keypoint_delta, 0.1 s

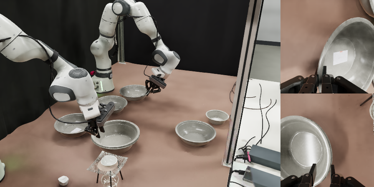R -189 706 1058, 14 96 25, -47 29 -84, 31. L 51 817 1722, -54 84 10, -82 -55 17, 8. Camera 860, 0 43 90, 100 0 0

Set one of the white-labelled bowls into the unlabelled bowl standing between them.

L498455501506505500492496502
